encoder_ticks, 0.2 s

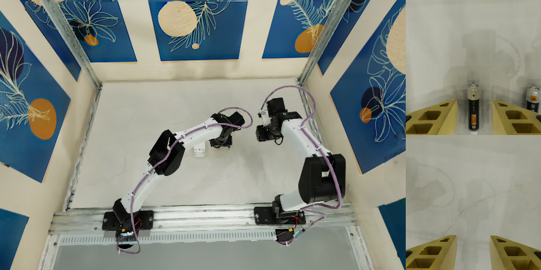R joints 6 84 61 -47 -2 -4, 320 -275 106, 32 5 -95, 16 -99 0, 27. L joints -53 141 122 -62 -12 -50, 339 -81 18, 25 1 -97, -2 -100 -2, 27. Camera -176 3 956, 51 -1 -86, -3 -100 -1
2118,3005,2740,1509,2031,2001,27,1447,3654,3432,1346,1911,1474,27

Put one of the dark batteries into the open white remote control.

2118,3005,2740,1509,2031,2001,28,1447,3648,3472,1278,1914,1474,28
